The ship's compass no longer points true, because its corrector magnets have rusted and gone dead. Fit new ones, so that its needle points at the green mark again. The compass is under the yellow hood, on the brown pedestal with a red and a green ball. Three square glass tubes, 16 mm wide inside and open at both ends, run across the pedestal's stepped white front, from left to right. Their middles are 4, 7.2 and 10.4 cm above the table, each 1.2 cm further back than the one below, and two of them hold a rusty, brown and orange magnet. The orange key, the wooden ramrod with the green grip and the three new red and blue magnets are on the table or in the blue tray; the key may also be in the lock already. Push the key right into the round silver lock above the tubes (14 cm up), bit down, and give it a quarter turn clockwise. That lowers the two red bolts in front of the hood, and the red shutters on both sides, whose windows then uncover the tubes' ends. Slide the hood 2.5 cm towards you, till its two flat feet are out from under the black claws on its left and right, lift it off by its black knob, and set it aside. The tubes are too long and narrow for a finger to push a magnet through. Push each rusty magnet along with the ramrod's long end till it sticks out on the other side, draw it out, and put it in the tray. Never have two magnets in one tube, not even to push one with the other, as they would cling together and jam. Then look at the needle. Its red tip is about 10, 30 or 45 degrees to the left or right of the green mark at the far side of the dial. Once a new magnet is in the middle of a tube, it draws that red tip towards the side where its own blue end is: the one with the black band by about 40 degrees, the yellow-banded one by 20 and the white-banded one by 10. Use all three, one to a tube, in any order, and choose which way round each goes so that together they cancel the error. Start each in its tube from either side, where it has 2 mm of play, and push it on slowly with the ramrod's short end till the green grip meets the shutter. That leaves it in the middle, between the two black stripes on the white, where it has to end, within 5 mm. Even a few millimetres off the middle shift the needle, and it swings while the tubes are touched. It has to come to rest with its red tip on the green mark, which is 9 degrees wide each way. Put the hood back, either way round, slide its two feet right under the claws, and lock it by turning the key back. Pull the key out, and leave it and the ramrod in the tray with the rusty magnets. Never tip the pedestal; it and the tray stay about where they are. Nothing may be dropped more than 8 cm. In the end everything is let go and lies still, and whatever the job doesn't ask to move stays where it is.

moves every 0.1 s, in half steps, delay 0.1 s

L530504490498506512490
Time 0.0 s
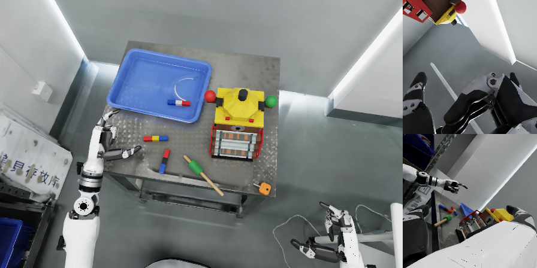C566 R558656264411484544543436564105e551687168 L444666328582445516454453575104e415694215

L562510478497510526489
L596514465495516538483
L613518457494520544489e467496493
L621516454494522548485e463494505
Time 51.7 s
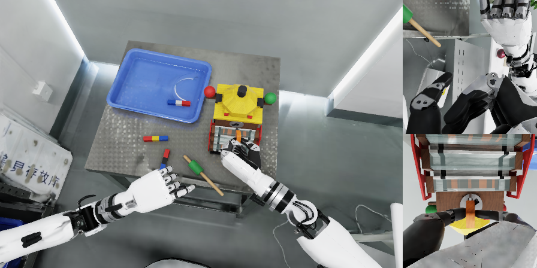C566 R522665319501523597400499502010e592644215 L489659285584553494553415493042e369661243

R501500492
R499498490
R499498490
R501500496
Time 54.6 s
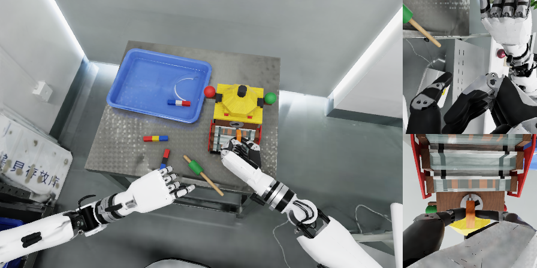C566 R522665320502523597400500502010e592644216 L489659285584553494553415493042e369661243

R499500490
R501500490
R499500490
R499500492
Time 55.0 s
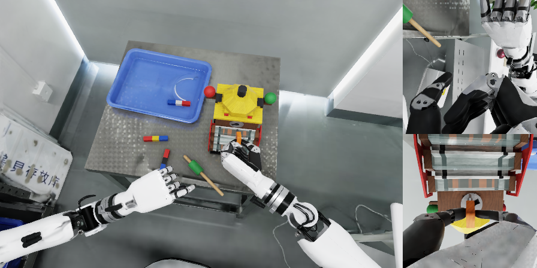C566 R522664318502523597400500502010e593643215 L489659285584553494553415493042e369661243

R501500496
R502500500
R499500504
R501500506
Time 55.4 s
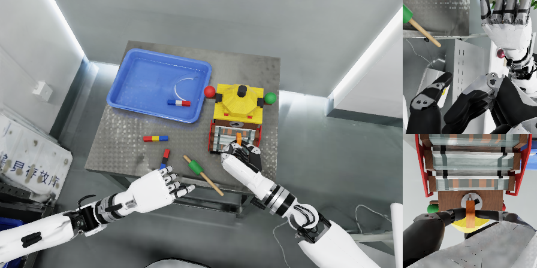C566 R522664318502523597400500502010e593643214 L489659285584553494553415493042e369661243

R499500506
R499498506
R497498506
R499498506
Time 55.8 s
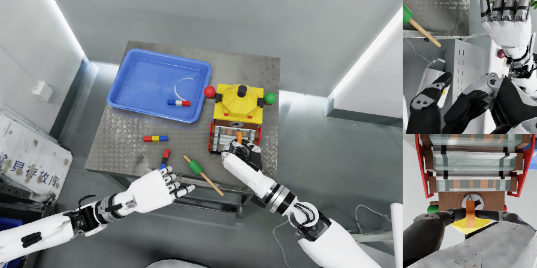C566 R522665319502523597400500502010e593643215 L489659285584553494553415493042e369661243

R499498506
R499498506
R499498506
R499500506
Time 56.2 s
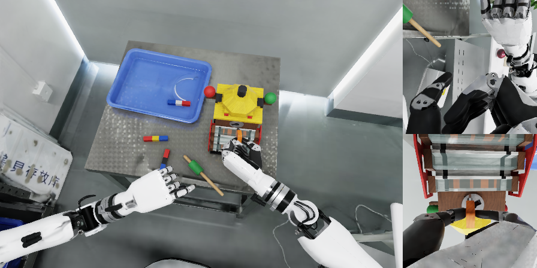C566 R522665320502523597400500502010e592643216 L489659285584553494553415493042e369661243

R499498506
R499498506
R499498508
R499498508
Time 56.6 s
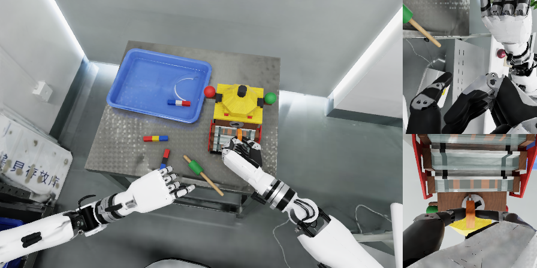C566 R522665321501523597400500501010e592644216 L489659285584553494553415493042e369661243

R501496508
R500500500
R500500500
hold
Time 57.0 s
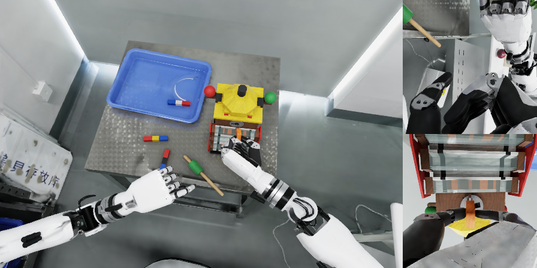C566 R522665321501523597400500501010e592644217 L489659285584553494553415493042e369661243

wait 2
R501500496
R499498492
R499498492
R499500492
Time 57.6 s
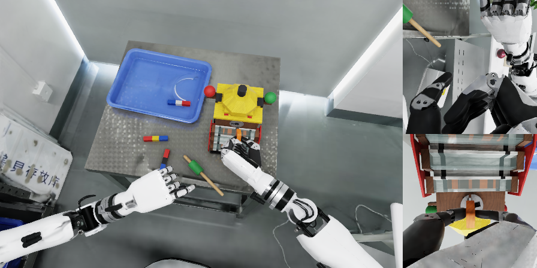C566 R522665321501523597400499502010e592644216 L489659285584553494553415493042e369661243

R499500490
R499500490
R501500490
R499500490
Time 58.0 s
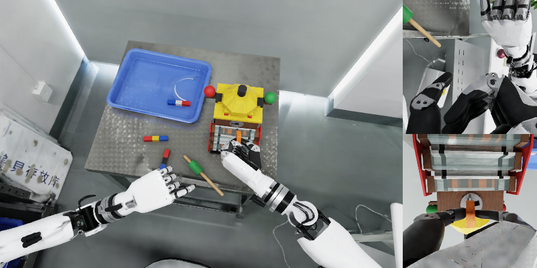C566 R522664319501523597400500502010e592643215 L489659285584553494553415493042e369661243

R499500492
R501500494
hold
R500500500
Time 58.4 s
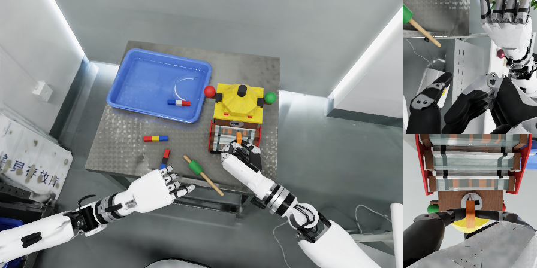C566 R522664318502523597400500502010e593643214 L489659285584553494553415493042e369661243

R499500504
R499500506
R499500506
R499498506
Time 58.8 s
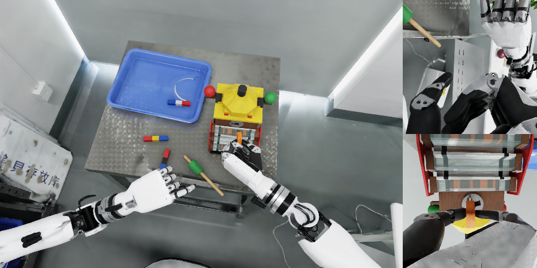C566 R522665319502523597400500502010e593643215 L489659285584553494553415493042e369661243

R499498506
R499498506
R499498506
R499498508
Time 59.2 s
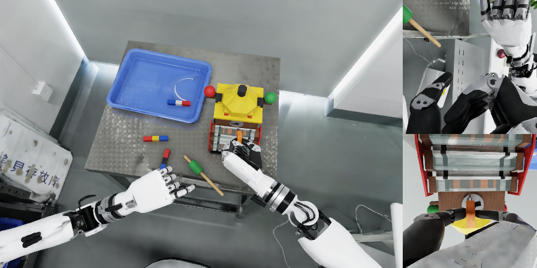C566 R522665320502523597400500502010e592643215 L489659285584553494553415493042e369661243

R499498508
R499498506
R499498506
R499498508
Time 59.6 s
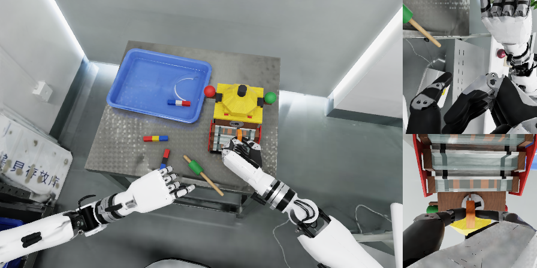C566 R523665321502523597400500502010e592644216 L489659285584553494553415493042e369661243

R499498508
R499498506
R501496506
R503496508
